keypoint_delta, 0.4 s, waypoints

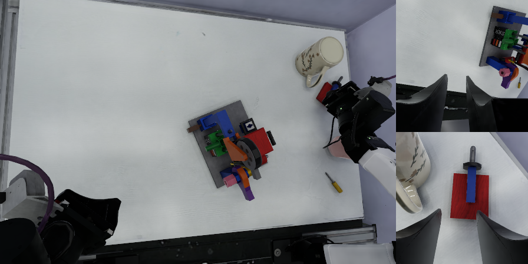R 617 622 208, 46 49 74, 85 1 -53, 43. L -60 471 -82, 21 79 58, 69 -54 48, 23. Camera 700, 23 97 12, 97 -23 0

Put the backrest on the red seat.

R509517496510495501513495489 L500500500503497502497502498
